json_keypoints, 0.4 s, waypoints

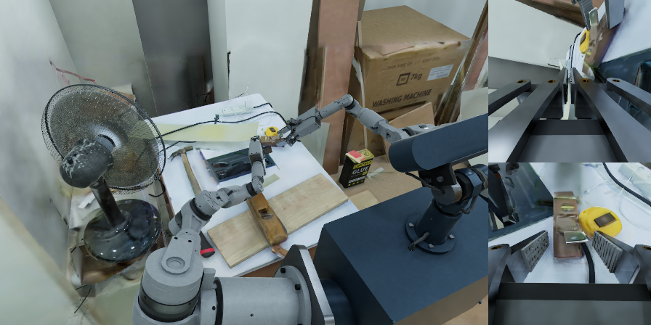R 748 -199 27, 41 59 -70, 86 -51 7, 64. L 723 -79 82, 89 -41 -22, -30 -15 -94, 3. Camera -197 368 939, 66 -28 -69, -39 -92 0
{"right": {"points": [699.4, -269.7, 110.5, 712.4, -177.5, 23.9, 784.4, -219.9, 30.1]}, "left": {"points": [616.7, -30.2, 108.5, 719.8, -80.5, 71.4, 726.6, -77.2, 93.1]}}

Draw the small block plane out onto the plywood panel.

{"right": {"points": [700.1, -269.8, 111.0, 735.8, -190.0, 27.2, 763.1, -206.1, 29.5]}, "left": {"points": [617.7, -29.7, 108.6, 721.2, -79.8, 73.0, 727.2, -76.9, 91.9]}}
